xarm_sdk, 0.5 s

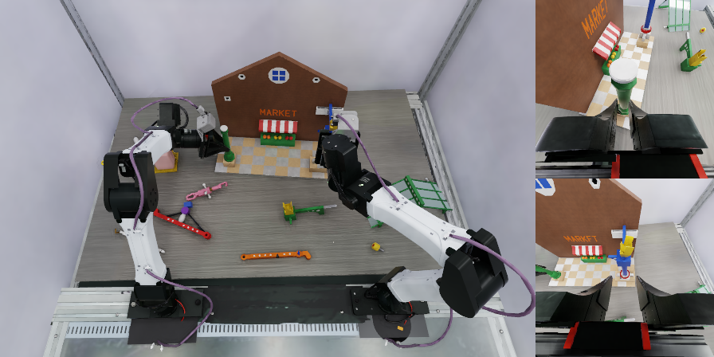R 369 -160 223, 95 -8 -31, -9 -100 -2, 46. L 461 153 101, 18 -94 -29, -98 -19 0, 18. Camera -162 7 966, 50 1 -87, -1 -100 -2
right.set_servo_cartesian([369.1, -160.4, 223.2, -176.5, -71.9, -8.5])
right.set_gripper_position(458)
left.set_servo_cartesian([460.7, 152.6, 100.6, -179.1, -72.9, -80.0])
left.set_gripper_position(177)

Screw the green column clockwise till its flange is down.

right.set_servo_cartesian([369.2, -160.5, 223.2, -176.5, -71.8, -8.6])
left.set_servo_cartesian([467.6, 153.9, 100.1, -182.2, -76.0, -78.7])
left.set_gripper_position(138)
